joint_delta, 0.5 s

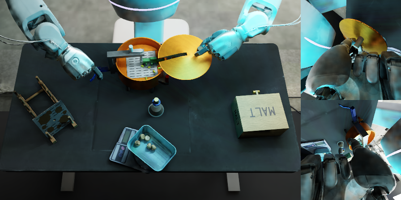R joints 118 -71 -34 110 -94 16 15, 393 -189 206, -12 22 -97, -86 -50 0, 35, tips -49 -75 199, -46 -121 201, -24 -78 97, -3 -79 92, 16 -86 82. L joints 93 -91 -21 115 -88 7 31, 298 211 203, -28 -55 -79, 90 -43 -2, 16, tips -42 85 192, -42 112 193, -24 80 99, -4 81 93, 15 86 83. Camera 988 7 1223, -43 1 -91, 2 100 0

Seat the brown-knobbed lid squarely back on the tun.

R500500500500500500500501t500500500m500500500 L496508495503461507554484i500499500l500500500
